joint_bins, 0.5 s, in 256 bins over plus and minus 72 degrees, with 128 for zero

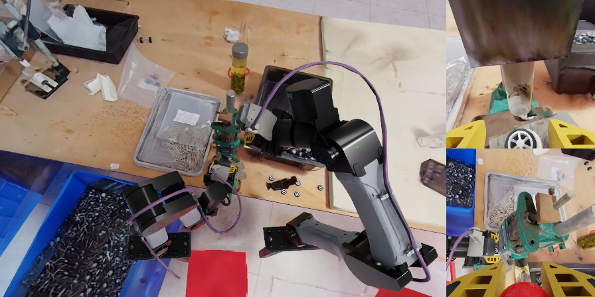R joints 28 65 94 -72 -19 -42, 206 -59 387, 46 62 -63, 89 -32 33, 23. L joints -61 101 12 71 -40 -11, 252 -3 85, 92 -32 -23, -33 -94 -1, 42. Camera -93 22 884, 46 -3 -89, -6 -100 0

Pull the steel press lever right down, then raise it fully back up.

108 148 131 148 121 179 50 128 128 128 128 128 128 114
